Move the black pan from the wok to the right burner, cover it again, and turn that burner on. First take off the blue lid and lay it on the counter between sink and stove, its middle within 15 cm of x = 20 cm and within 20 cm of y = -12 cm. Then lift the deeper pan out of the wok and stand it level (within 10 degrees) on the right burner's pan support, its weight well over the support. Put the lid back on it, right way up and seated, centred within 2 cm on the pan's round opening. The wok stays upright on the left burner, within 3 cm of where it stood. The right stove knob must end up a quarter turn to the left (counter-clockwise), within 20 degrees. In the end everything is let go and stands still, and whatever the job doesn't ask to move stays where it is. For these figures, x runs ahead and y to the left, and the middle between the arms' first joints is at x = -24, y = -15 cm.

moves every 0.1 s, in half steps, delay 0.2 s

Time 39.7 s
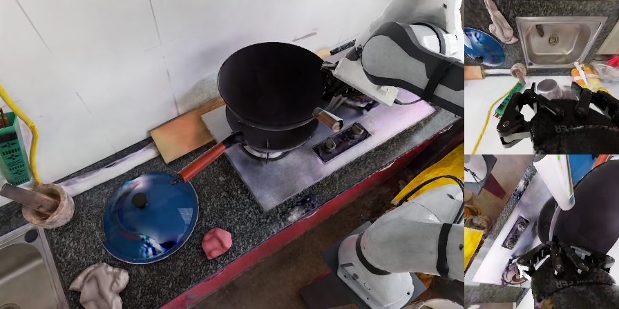C560 R564657379471595511412469535005e621581258 L348640240475588541415500447088e437599118

R495486504
R496490502
hold
hold
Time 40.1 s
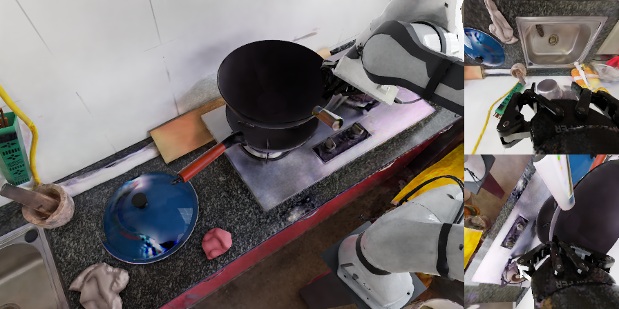C560 R564656379470595512412468535005e621581258 L348640240475588541415500447088e437599118

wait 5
R526500515
R552500530
R548502528
R542502527
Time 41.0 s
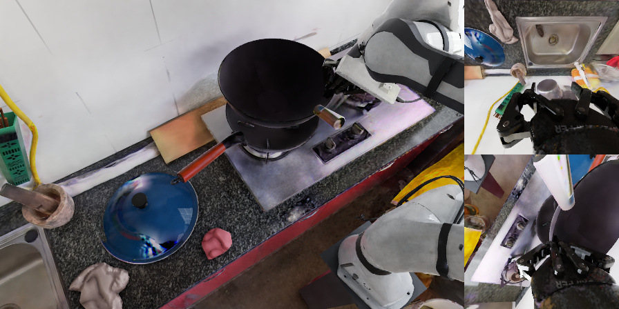C560 R566655381469594512412467535005e621580258 L348640240475588541415500447088e437599118

R542502527
R565500540
R543502525
R534500522
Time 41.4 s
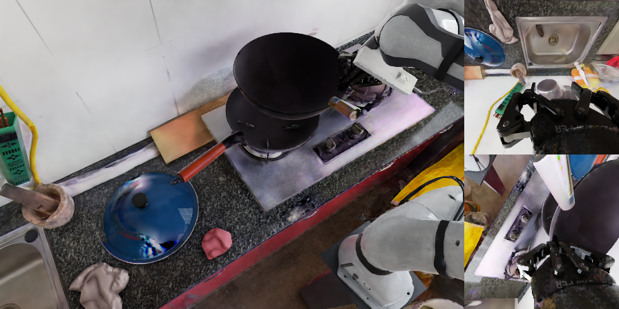C560 R577655387469594512412467535005e620579262 L348640240475588541415500447088e437599118

R543502525499500497495
R567502539
R542502524
R530500520
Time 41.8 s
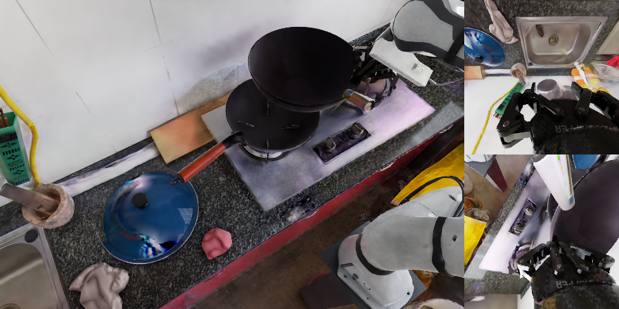C560 R587655393470594513412467536005e619577266 L348640240475588541415500447088e437599118

R543500525
R567502539
R542504524
R528502519
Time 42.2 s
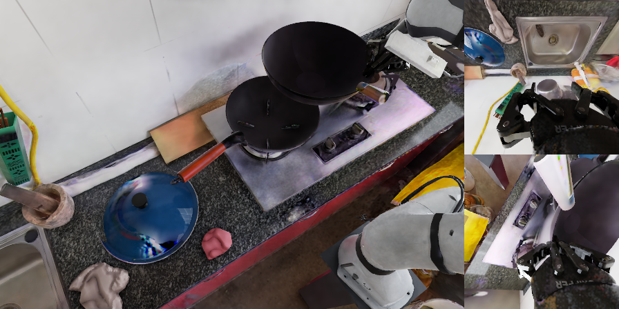C560 R597655399470595513412468536005e618575271 L348640240475588541415500447088e437599118

R539500525
R566502538
R540502523
R527504518
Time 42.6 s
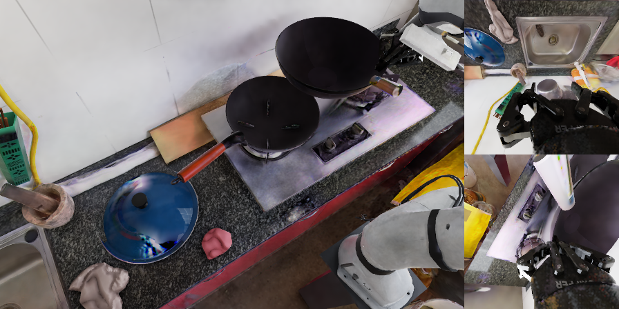C560 R607656405470595513412468536005e617574277 L348640240475588541415500447088e437599118

R539506525
R566510538500500500495
R539508525
R524508519
